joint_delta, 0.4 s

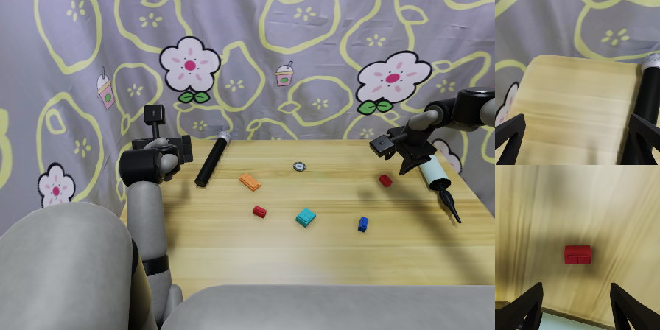R joints -53 55 -56 -75 -17 -8 -69, 536 -348 84, 1 0 -100, 96 29 1, 57. L joints 14 5 10 -139 4 67 -2, 554 274 127, 83 11 -55, 14 -99 0, 89. Torso joints 573. Base. Camera 64 60 568, 69 0 -72, 0 -100 0

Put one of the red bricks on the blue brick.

R515459521548477480498501
